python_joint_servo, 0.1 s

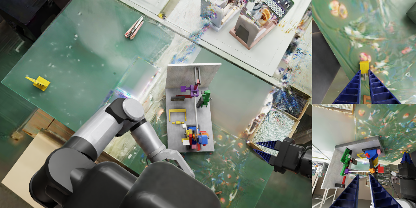R joints -46 -63 29 -64 -118 85 -12, 404 -235 210, 1 70 -72, -98 -14 -15, 23. L joints -64 15 -91 -108 50 82 -96, 135 -45 20, -1 1 -100, 96 -28 -1, 17. Camera 118 25 1130, 24 15 -96, 53 -85 0
right.servo_j([-0.795, -1.091, 0.507, -1.124, -2.052, 1.481, -0.211])
right.gripper.move(0.023)
left.servo_j([-1.119, 0.266, -1.580, -1.884, 0.875, 1.428, -1.674])
left.gripper.move(0.017)

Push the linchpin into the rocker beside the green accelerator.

right.servo_j([-0.817, -1.058, 0.500, -1.156, -2.046, 1.492, -0.314])
right.gripper.move(0.024)
left.servo_j([-1.166, 0.305, -1.538, -1.989, 0.911, 1.482, -1.681])
left.gripper.move(0.000)
